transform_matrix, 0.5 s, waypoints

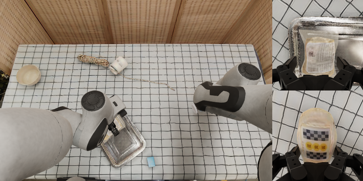R 429 -327 67, -1 0 -100, -92 -40 1, 68. L 306 135 56, -1 0 -100, -76 -65 1, 85. Camera 152 0 874, 37 3 -93, 7 -100 0
right matrix: 0.396 -0.918 -0.011 0.429 -0.918 -0.396 0.004 -0.327 -0.008 0.009 -1.000 0.067; gripper: 0.068
left matrix: 0.654 -0.757 -0.006 0.306 -0.757 -0.653 -0.004 0.135 -0.001 0.008 -1.000 0.056; gripper: 0.085

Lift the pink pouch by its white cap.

right matrix: 0.494 -0.869 -0.040 0.350 -0.868 -0.495 0.038 -0.155 -0.052 0.016 -0.999 0.069; gripper: 0.028
left matrix: 0.784 -0.620 -0.027 0.307 -0.621 -0.783 -0.031 0.307 -0.002 0.042 -0.999 0.080; gripper: 0.048
